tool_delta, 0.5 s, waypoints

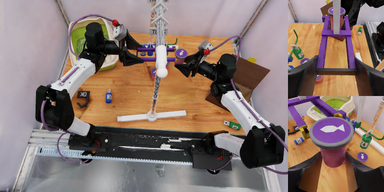R 170 635 499, -82 1 57, 57 -1 82, 39. L -6 588 504, 100 0 -1, -1 -1 -100, 64. Camera 921, 1 89 46, 100 -1 0

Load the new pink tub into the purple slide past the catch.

R498497508499501500485 L500500501499500500484
